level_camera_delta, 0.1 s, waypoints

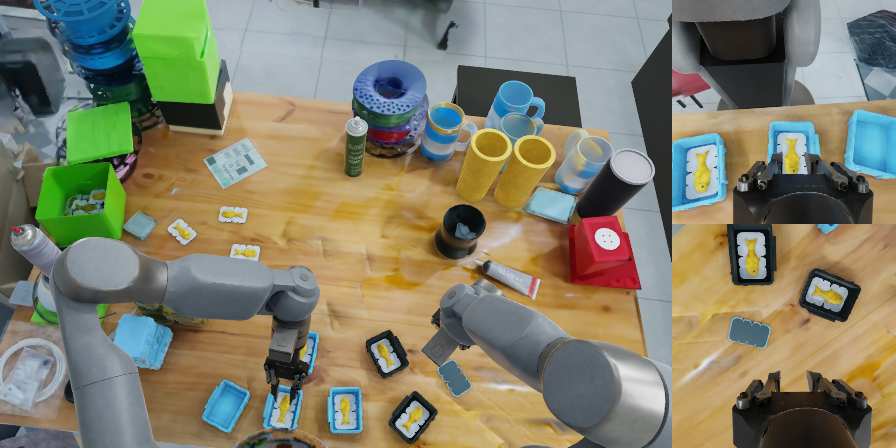R 260 1093 334, 9 98 19, -73 -7 68, 34. L -93 1173 209, -10 87 -49, -98 0 20, 29. Camera 1233, 2 88 48, 100 -2 0

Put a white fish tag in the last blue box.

R500500500500500500501 L500490500500500500499
